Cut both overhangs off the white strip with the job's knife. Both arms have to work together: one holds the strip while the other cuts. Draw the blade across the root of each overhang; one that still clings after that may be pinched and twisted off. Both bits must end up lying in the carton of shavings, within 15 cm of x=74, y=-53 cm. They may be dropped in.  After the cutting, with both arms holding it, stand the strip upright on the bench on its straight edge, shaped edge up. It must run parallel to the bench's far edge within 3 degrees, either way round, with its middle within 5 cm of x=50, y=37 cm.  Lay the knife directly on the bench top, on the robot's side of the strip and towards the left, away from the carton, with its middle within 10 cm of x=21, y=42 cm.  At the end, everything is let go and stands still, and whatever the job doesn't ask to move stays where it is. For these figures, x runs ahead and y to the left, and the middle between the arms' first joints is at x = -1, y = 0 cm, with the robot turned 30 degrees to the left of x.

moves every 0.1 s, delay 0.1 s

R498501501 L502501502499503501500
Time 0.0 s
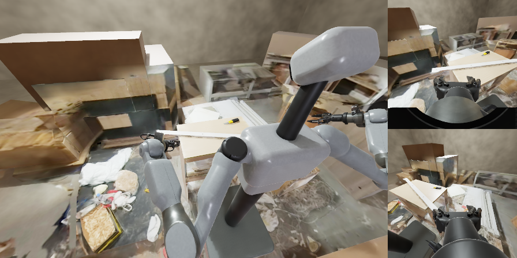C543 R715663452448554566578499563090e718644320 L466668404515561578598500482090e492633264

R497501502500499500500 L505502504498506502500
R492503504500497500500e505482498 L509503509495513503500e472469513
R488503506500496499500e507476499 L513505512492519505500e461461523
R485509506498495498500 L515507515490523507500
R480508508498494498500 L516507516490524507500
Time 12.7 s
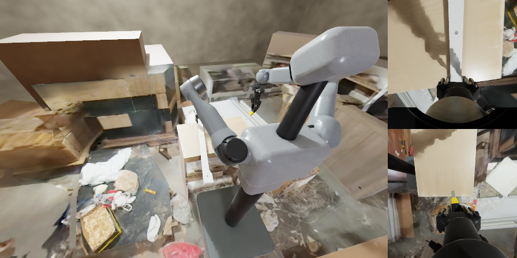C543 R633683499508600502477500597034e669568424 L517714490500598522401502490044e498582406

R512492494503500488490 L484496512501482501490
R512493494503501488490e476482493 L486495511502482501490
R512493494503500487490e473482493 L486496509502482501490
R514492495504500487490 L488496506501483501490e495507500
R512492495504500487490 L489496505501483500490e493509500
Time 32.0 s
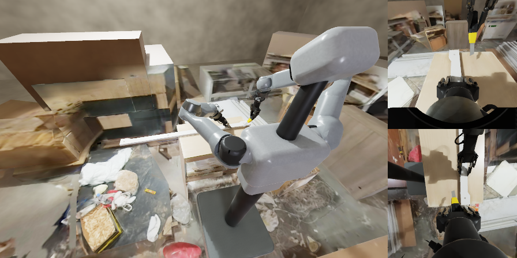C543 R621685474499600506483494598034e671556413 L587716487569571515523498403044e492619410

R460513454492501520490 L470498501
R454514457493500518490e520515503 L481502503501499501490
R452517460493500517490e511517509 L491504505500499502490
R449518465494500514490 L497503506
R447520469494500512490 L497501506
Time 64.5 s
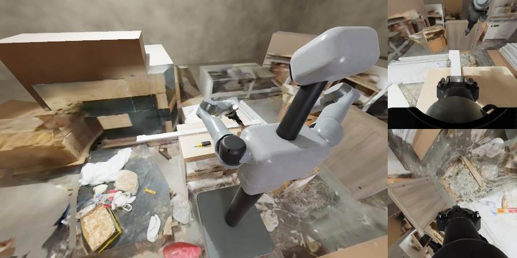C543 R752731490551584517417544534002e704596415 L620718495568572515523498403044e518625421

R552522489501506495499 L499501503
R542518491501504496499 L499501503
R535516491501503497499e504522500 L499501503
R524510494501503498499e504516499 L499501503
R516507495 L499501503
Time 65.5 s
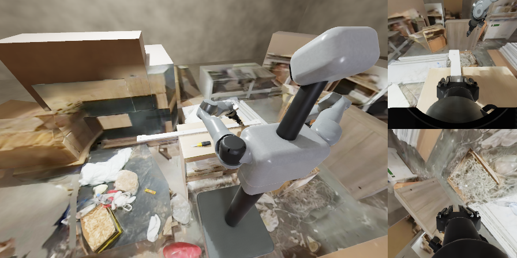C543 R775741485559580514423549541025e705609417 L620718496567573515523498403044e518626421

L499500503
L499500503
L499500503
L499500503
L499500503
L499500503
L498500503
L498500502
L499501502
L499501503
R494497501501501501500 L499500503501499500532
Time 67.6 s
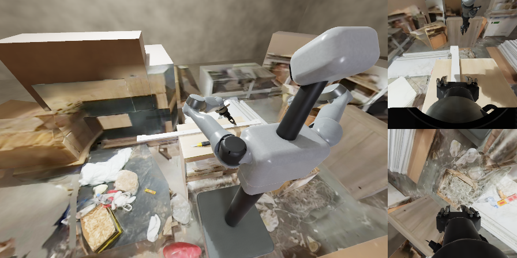C543 R737725493539592500428531563046e701598419 L594707490563577515524498403075e497613413

R448473518501509509507 L446496490499499505500
R449473517501510509511 L446495491500499506500
R449473517501510509507 L444498490500499506500
R448475517501510508510e490498507 L445498490499499506500
R447476515500510509507e490499507 L445498490499499506500
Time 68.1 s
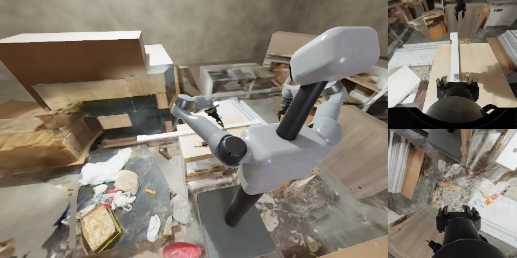C543 R711713500523597494437519576060e695594423 L565708483554584512524499403075e483608403

R444482511500510510509 L445497491500499506500
R446484508500510509505 L444497490500499506500
R443488504500510510506 L444497490499499506500
R443491502500510510500 L445497491499499506500
R443496496500510510500 L444498492500499506500
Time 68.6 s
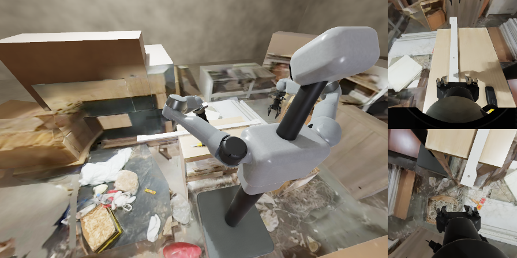C543 R682705505503600492451509587071e690593426 L537709476543590510524499403075e473603393

R442500494500510510500 L442498493500499506500
R442504490499509510500e495494501 L442498492500499506500
R443506488499509510500e496495501 L443497493500498506500e487499481
R447508487499509508500 L443497492500498506500e488501482
R448508486500509508500 L444497493500499506500
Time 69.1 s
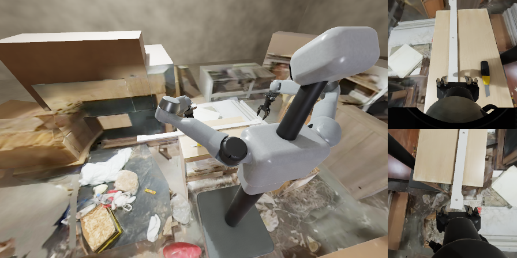C543 R653706502484598493468502595072e689592426 L508710469533594508525499403075e467600384

R455507488500507507500 L443497493500499506500
R464506488499506507500 L442497492500498506500
R477504493499504505500 L441497492500498507500
R486504493499502503500 L442498492500499507500
R494502497 L442498492500499506500
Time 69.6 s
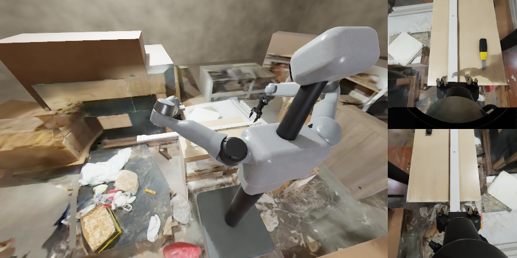C543 R634709498473596495479499598072e689593426 L479711463521598505524500403075e463600378

R499501497 L441498491500498506500
L441497491500498506500
L442497491500498506500
L440498491500498507500
L440499490500498507500
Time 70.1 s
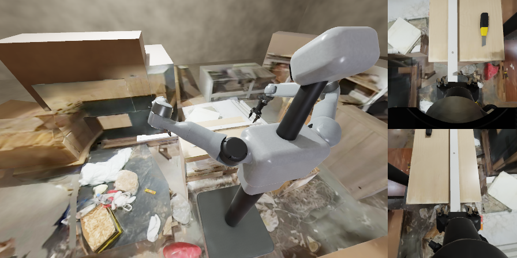C543 R633709498472596495480499598072e689593426 L451711457510599503525500403075e461601375

L443499490500498506500
L444499490499498506500
L452499492500499506500
L460498495500499505500
L475498498
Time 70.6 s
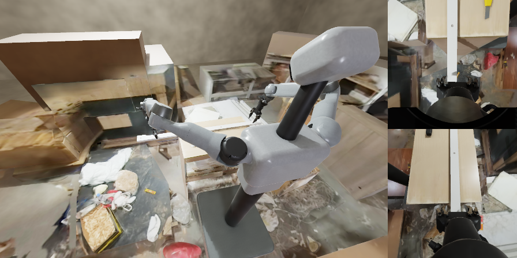C543 R633709497472596495480499598072e690593426 L425712451500600500525501403075e461603376

L482498500
L492498503
L497497504
L501497505
L501497505
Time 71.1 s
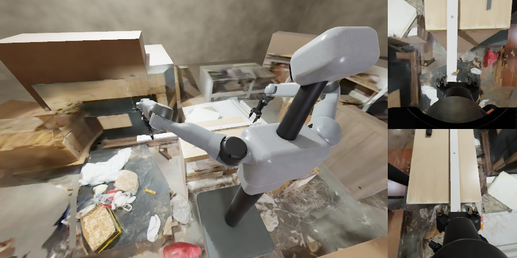C543 R634709497472596495480499598072e690593426 L419712450498600500526500403075e462605377

L501497505
L501497505
L500498504
L500499503
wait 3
R497503500 L499501503500500501500
R495506500 L498504505
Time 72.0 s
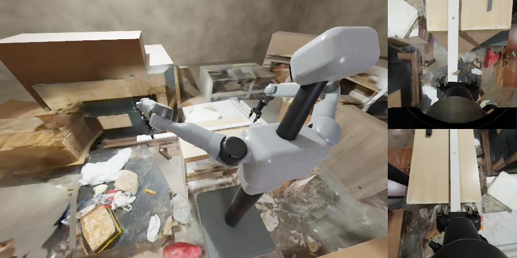C543 R634709497472596495480499598072e689593426 L419712451498600501526501403075e462605377

R494508499 L498506505500501501500
R493508499 L498507504
R492507499500501500500 L498506503
R493507499 L499506503
R493506498 L498505503
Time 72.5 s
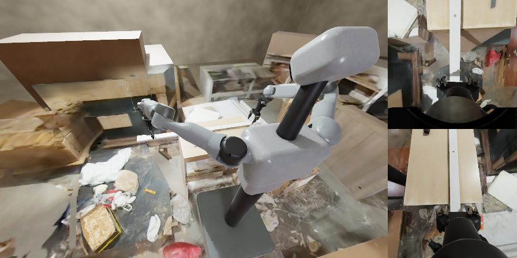C543 R632712497473596496481499598072e688594427 L418714453497600501525502403075e463607380

R494506499 L498505503500501500500
R493505499 L499504503
R495503499 L499502501
R496503500 L499503500
R496505500 L499504500
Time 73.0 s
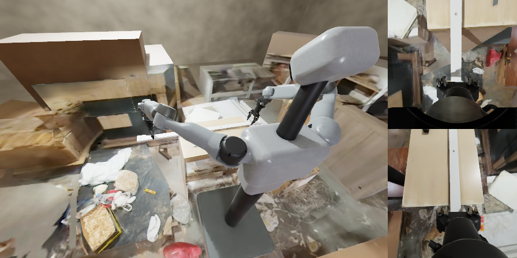C543 R631715497473596496481499598072e688595428 L418716454497600501524502403075e464609382

R496506500 L500505500
R497505500 L500505501
R497505501 L500505500
R497505501 L500505500
R497505501 L500504500
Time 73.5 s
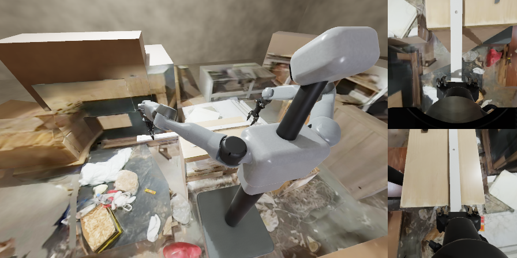C543 R631717497473596496481499598072e687596429 L418718455497600501524502403075e465610383

R496504500 L500505500
R496504500 L499505500
R497503500 L499504500
R497502500500500500460 L500501500500500500460
R497501501500500500460 L500500500500500500460
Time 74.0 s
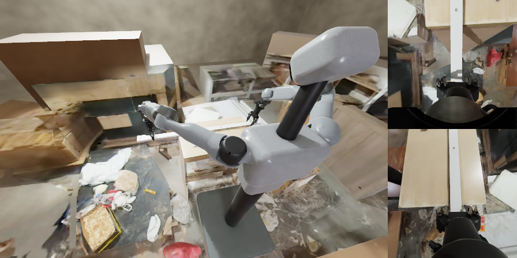C543 R630719497473596496481499598067e687597429 L418720455497600501524502403070e465612384

R497501501500500500460 L500500500500500500460
R497501500500500500460 L500500500500500500460
R497500500500500500460 L500500500500500500460
R498500500500500500460 L500500500500500500460
R498501500 L500500500500500500460
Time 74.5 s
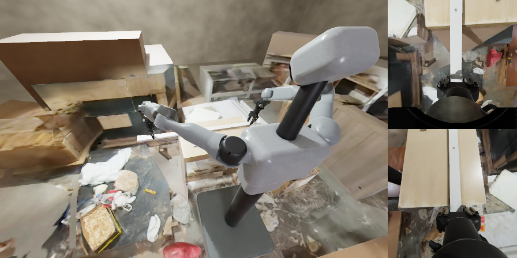C543 R630719497473596496481499598044e687597429 L418720455497600501524502403044e465611383

R497501500
R497500500
R498500500
R498501500
R497501500
R497500500
R498500500
R498501500
R497497500502500501490 L500497500502500501490
R497494500504500501490 L500494500504500501490
R499486501509500502490 L501486501509500502490
R500480503513500503490 L503480503514500502490
R504483504516499505490 L508484505517501503490
R508491506518499505490 L511492508519501503490
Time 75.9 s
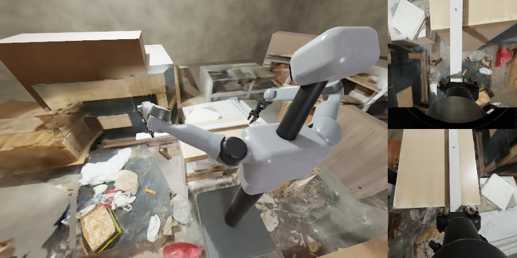C543 R630714499470595511481483597044e695594423 L417714456493598516524518405044e459605370

R512497506518500505490 L515497509519501503490
R511498506518500505490 L514498509518501504490
R511499508518500505490 L514498510518501504490
R511499508518500505490 L513498510519500504490
R510499508519500505490 L513499509519500504490
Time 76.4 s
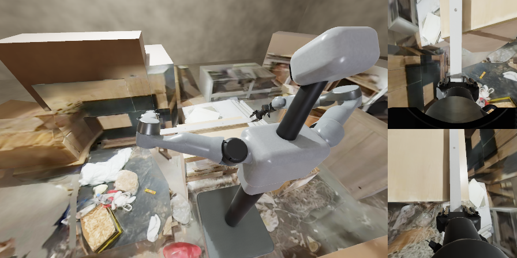C543 R635711505464583541483450585044e710598409 L422712462486586548521550416044e453605349

R510501508518500505490 L513499509519500504490
R510502508518500505490 L513499509518501504490
R511502507518500505490 L513500508518501504490
R511502507518500505490 L513500508518501504490
R511503508517500504490 L513502507518500503490
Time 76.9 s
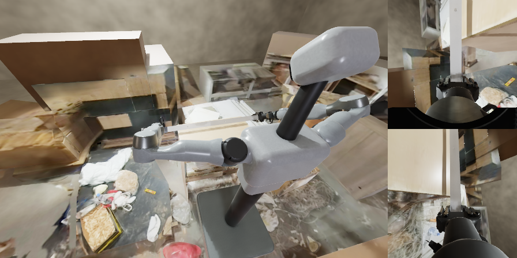C543 R640709511458561567487423562044e717607401 L427709469481563575516578439044e451612337

R510503509517500504490 L513502508518500504490
R511503509518500504490e497517506 L513502509518500504490
R511504509518500504490e494519512 L513501509518501504490
R510504510518499504490 L512501509518501504490
R508503511518499504490 L510500510518500504490
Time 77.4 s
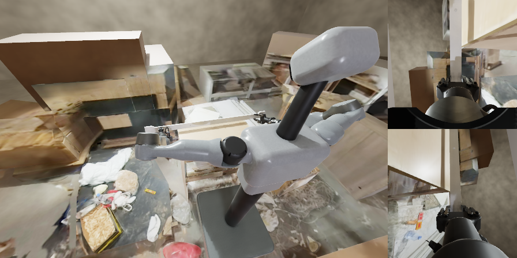C543 R645707517454532583494406532044e716615403 L433707473477532592510595469044e452616343

R508503511518499504490 L510500510518500504490
R507505511518499504490 L509502509518500505490
R506508511518499504490 L509505509518500505490
R502513507510500502490 L504509506510500503490
R497516502 L499512502503500501490e509508526
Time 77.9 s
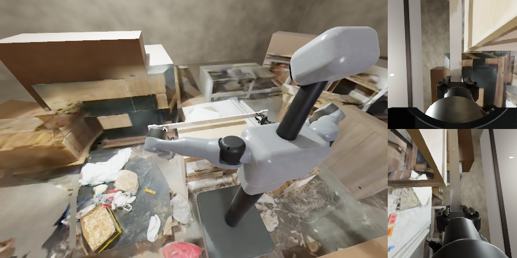C543 R651707522453501588500400501044e708627414 L439707478477501597504600500044e455627360

R495509501 L497506500e507500523
R498506501 L500503503
R498504501
R498502501 L500499501
R497500501 L499498501e503498509
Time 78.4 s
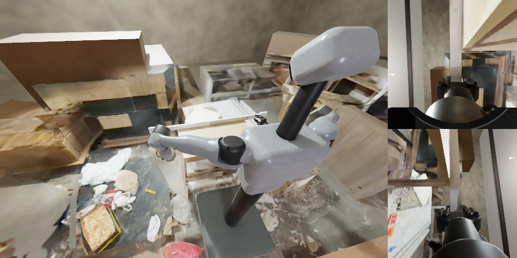C543 R651711522453500588500400500044e705631416 L439711478476500597504600501044e458629367

R498500501 L500497501e503497509
R498500501 L500496502
R498500501 L500497501
R498500501 L500497501
R498500501 L500497501
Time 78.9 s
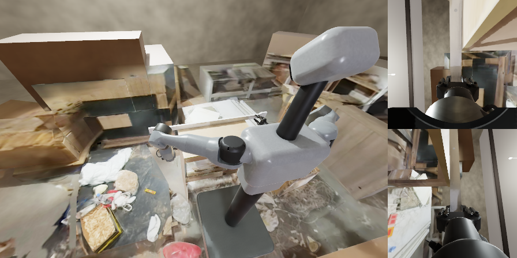C543 R650712522453500588500400500044e705632416 L438711478476499597504600502044e458628369

R498500501 L500497501
R498500501 L500497501
L500497501
L500497501
L500498501
L500498501
hold
R499499500500500500531 L500498501501500501532
R499499500500500500531 L500498501501500501532
R500499500500500500528 L500500501500500500529
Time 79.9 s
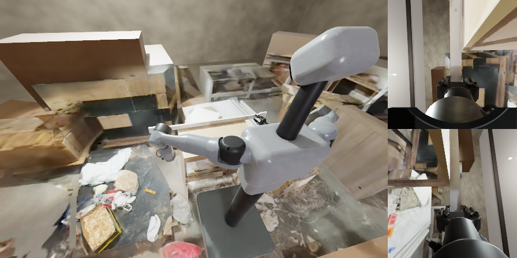C543 R650712522453500588500400500055e704632416 L438710478476498597503600503055e458628369

R501499500501500500511 L500504499499500499511
L500504498
R502501500 L500504498
R502501500 L499504498
R502500500 L499504498
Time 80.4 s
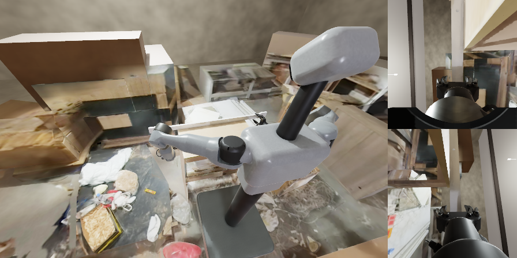C543 R649711522452499588501400499074e704632416 L439709479477497597503600504075e458628369

R504500497 L500504495
R506500494 L501504491
R512500485 L503504481
R517501477 L504505473
R527495471 L502500463e492488482
R533487468 L500493458e490483473
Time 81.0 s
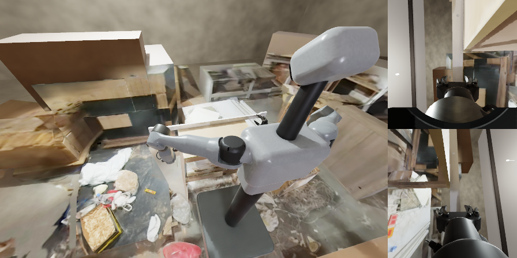C543 R652711515451499587501400499074e708631413 L440708472477497597503600504075e457626365

R536483472 L497490461
R533483477 L497490466
R524487486 L498493477
R517492491 L498498485
R509496496e508497488 L500502493
